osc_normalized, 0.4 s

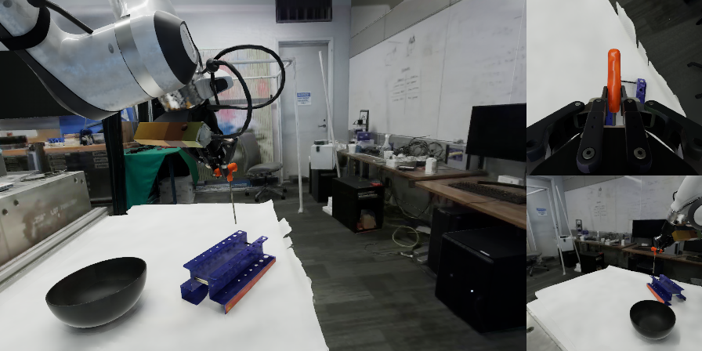R 658 -80 249, 46 -18 -87, -36 -93 0, 17. Camera 102 -216 362, 97 7 -22, 6 -100 -5

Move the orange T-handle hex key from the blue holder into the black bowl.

[-0.108, 0.137, -0.021, 0.337, 0.116, -0.211, 0.99]
